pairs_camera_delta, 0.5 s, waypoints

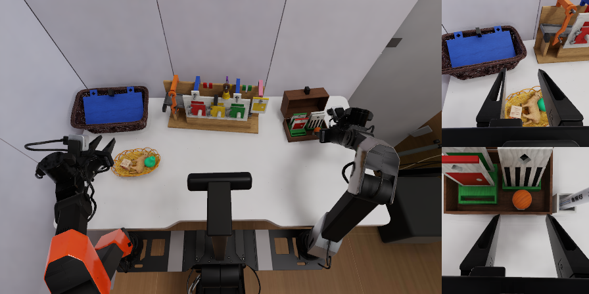R 410 -58 935, -8 -18 98, 99 -10 6, 56. L -357 -23 734, 15 -70 70, 99 13 -8, 39. Camera 855, 0 -50 -87

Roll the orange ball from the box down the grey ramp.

R: position x=-3 y=-10 z=+50 rotation rx=-0.6 ry=-0.2 rz=+0.2 grip=-10 | L: position x=+0 y=+0 z=+0 grip=-1
